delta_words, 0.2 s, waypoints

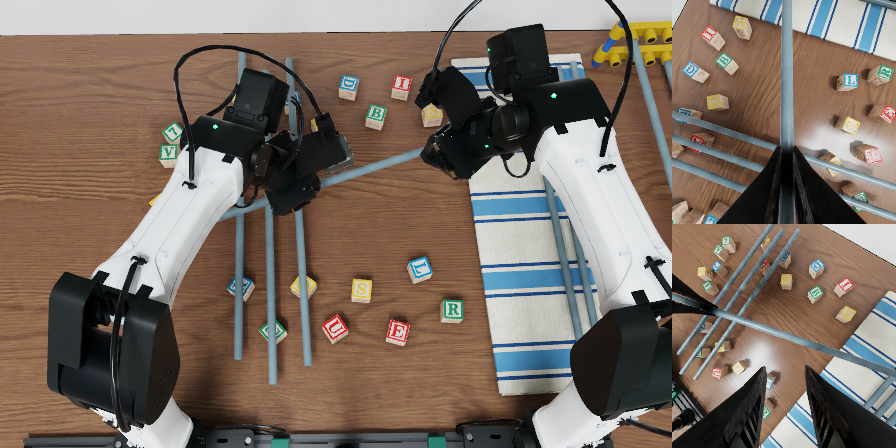R 139 710 379, -44 86 27, 71 15 69, 40. L -35 768 351, 45 87 19, 37 1 -93, 12. Camera 925, 0 94 35, 100 0 0

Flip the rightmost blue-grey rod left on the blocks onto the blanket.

R right 7 down 7 near 16 tipaway 12 ccw 20 tipright 4 open 1 L right 13 up 1 away 26 tipaway 4 cw 22 tipright 5 close 12
